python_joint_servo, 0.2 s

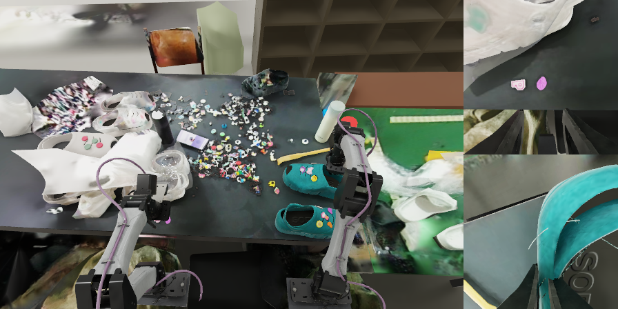R joints -11 135 120 -77 7 96, 437 -384 95, -6 -11 -99, -95 30 2, 6. L joints 4 65 44 -51 1 4, 230 292 126, 29 1 -96, 0 -100 -1, 34. Camera -93 17 1007, 55 2 -83, 4 -100 0
right.servo_j([-0.193, 2.351, 2.088, -1.349, 0.119, 1.683])
right.gripper.move(0.006)
left.servo_j([0.067, 1.143, 0.761, -0.893, 0.015, 0.069])
left.gripper.move(0.034)

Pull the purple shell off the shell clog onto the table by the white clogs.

right.servo_j([-0.192, 2.341, 2.032, -1.285, 0.119, 1.683])
right.gripper.move(0.000)
